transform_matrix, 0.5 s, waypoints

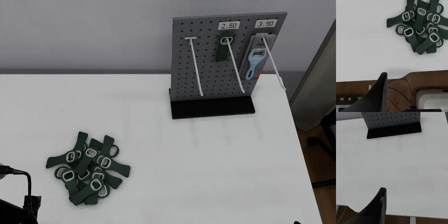R 99 -279 289, 78 19 -59, 10 -98 -18, 100. L 147 322 308, 49 6 -87, -3 -100 -9, 100. Camera 7 23 844, 53 -1 -84, -1 -100 1
right matrix: 0.614 0.102 0.783 0.099 -0.083 -0.978 0.192 -0.279 0.785 -0.183 -0.592 0.289; gripper: 0.100
left matrix: 0.872 -0.033 0.489 0.147 -0.073 -0.995 0.062 0.322 0.485 -0.090 -0.870 0.308; gripper: 0.100

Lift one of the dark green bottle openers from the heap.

left matrix: 0.965 -0.171 0.201 0.265 -0.197 -0.973 0.123 0.293 0.174 -0.158 -0.972 0.276
